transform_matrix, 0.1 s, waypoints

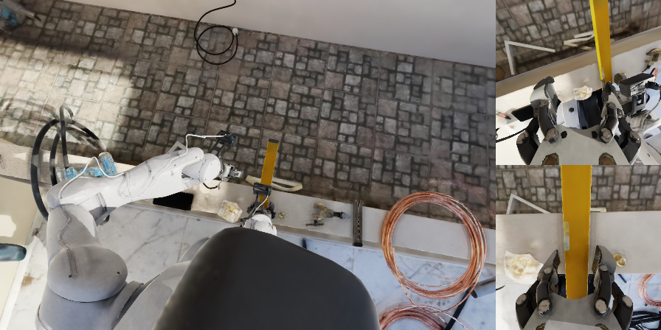R 327 24 33, 49 10 -87, 19 -98 -1, 62. L 391 181 173, 30 -23 -92, -7 -97 22, 81. Camera 178 25 1214, 23 9 -97, 37 -93 0
right matrix: 0.852 0.195 0.486 0.327 0.165 -0.981 0.104 0.024 0.497 -0.009 -0.867 0.033; gripper: 0.062
left matrix: 0.950 -0.069 0.304 0.391 0.002 -0.973 -0.229 0.181 0.312 0.219 -0.925 0.173; gripper: 0.081

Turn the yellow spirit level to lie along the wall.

right matrix: 0.850 0.190 0.491 0.328 0.164 -0.982 0.095 0.019 0.500 -0.001 -0.866 0.053; gripper: 0.066
left matrix: 0.945 -0.064 0.320 0.382 -0.020 -0.990 -0.137 0.183 0.326 0.123 -0.937 0.163; gripper: 0.084
